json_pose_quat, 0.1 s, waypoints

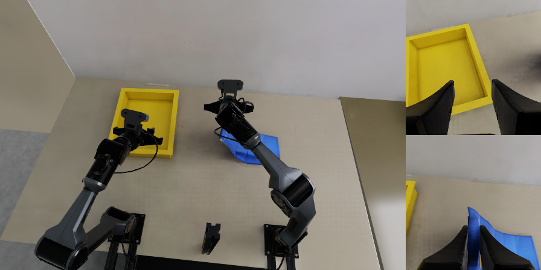R 404 -46 324, 72 -2 -69, 2 -100 5, 12. L 283 233 299, 75 -13 -65, -17 -99 0, 42. Camera -139 12 1032, 50 3 -87, 9 -100 2
{"right": {"position": [0.404, -0.046, 0.324], "rotation": [0.020, 0.920, 0.019, 0.391], "gripper": 0.012}, "left": {"position": [0.283, 0.233, 0.299], "rotation": [0.036, 0.906, -0.077, 0.415], "gripper": 0.042}}

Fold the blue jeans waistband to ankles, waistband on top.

{"right": {"position": [0.385, -0.058, 0.404], "rotation": [-0.012, 0.890, 0.036, 0.454], "gripper": 0.000}, "left": {"position": [0.283, 0.232, 0.298], "rotation": [0.036, 0.905, -0.078, 0.416]}}
